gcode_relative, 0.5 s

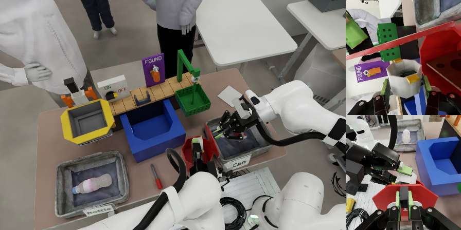R 327 -217 254, -2 85 -53, 100 2 0, 15. L 329 -134 195, 91 -22 -34, -35 1 -94, 56. Camera 53 45 988, 48 -15 -86, -29 -96 0

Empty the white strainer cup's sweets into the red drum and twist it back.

T1 G91 G1 X0.0 Y0.0 Z0.0 A0.0 B0.0 C0.0 S0.0
T2 G91 G1 X-0.1 Y-6.8 Z-6.2 A47.7 B-3.3 C-20.0 S16.3
